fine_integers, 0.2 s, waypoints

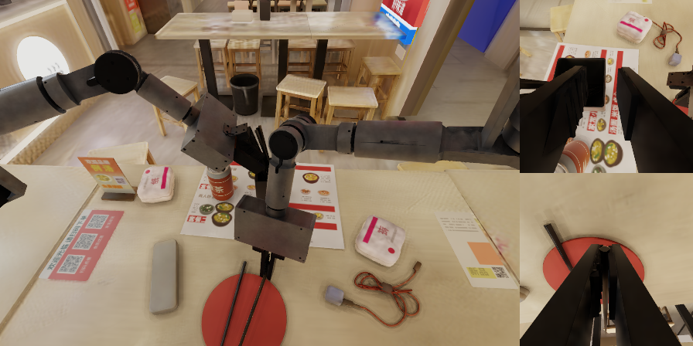R 555 1 55, -26 9 -96, -32 -95 0, 5. L 735 27 202, 5 -69 -72, -100 -3 -4, 26. Base. Camera 338 -1 579, 69 4 -72, 3 -100 -2
55486,51,5528,-30269,5030,4164,493,73497,2720,20184,18042,-17733,7622,2590,0,0,0

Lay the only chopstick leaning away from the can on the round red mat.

55518,-36,4952,-30260,5005,4168,0,73501,2632,20189,18061,-17743,7626,2606,0,0,0
